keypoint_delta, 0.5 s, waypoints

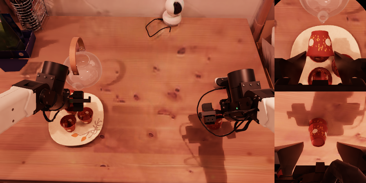R 246 686 395, -7 91 41, -99 -2 -12, 69. L -225 685 439, 1 88 48, 100 -1 -2, 51. Camera 769, -1 82 58, 100 1 0

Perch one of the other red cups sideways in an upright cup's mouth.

R501500501507499501498500502 L498502500486501498513501497
